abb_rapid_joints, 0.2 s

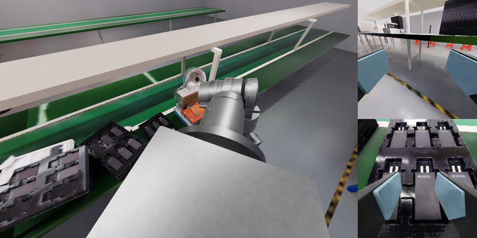R joints 71 -70 47 99 -47 -63 -90, 276 -450 52, 65 -29 -71, -41 -91 -1, 47. L joints -80 -93 129 -14 -38 -88 11, 330 399 -23, 100 0 -2, 0 -100 1, 82. Torso joints 28. Base. Head -67 50. Camera 38 -57 784, 24 -60 -76, -92 -39 1
T_ROB_R: MoveAbsJ [71.4,-70.3,47.4,99.0,-46.9,-63.4,-90.4], vmax, fine, tool0;
T_ROB_R: g_MoveTo 47.0;
T_ROB_L: MoveAbsJ [-79.7,-92.7,128.7,-13.8,-37.7,-88.1,10.5], vmax, fine, tool0;
T_ROB_L: g_MoveTo 82.0;
Set_torso [28.0];
Set_base [0.0,0.0,0.0];
Set_head [-66.9,50.2];

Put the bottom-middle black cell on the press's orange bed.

T_ROB_R: MoveAbsJ [71.0,-69.9,47.6,99.1,-46.9,-63.1,-90.2], vmax, fine, tool0;
T_ROB_R: g_MoveTo 45.2;
Set_base [-0.1,0.0,0.0];
Set_head [-66.7,50.2];
